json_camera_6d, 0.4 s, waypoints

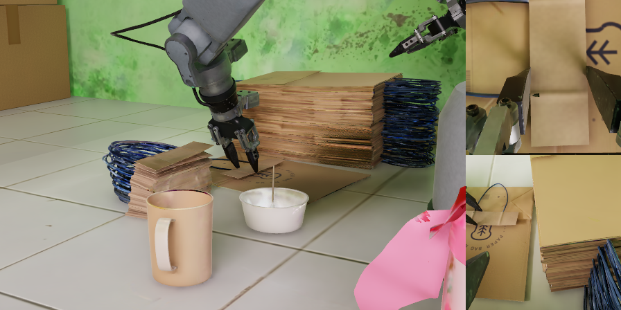R 321 -195 1262, -69 45 56, 54 -20 82, 101. L 26 21 1280, 29 77 57, 78 15 -60, 43. Camera 341, 0 -97 -23
{"right": {"position": [0.321, -0.195, 1.262], "rotation": [-0.482, -0.870, 0.104, 0.538, -0.200, 0.819], "gripper": 0.101}, "left": {"position": [0.026, 0.021, 1.280], "rotation": [0.549, -0.622, 0.559, 0.784, 0.151, -0.602], "gripper": 0.043}}

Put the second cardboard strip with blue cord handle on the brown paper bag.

{"right": {"position": [0.321, -0.195, 1.262], "rotation": [-0.482, -0.870, 0.104, 0.538, -0.200, 0.819], "gripper": 0.101}, "left": {"position": [0.026, 0.021, 1.281], "rotation": [0.547, -0.622, 0.561, 0.784, 0.145, -0.604], "gripper": 0.058}}
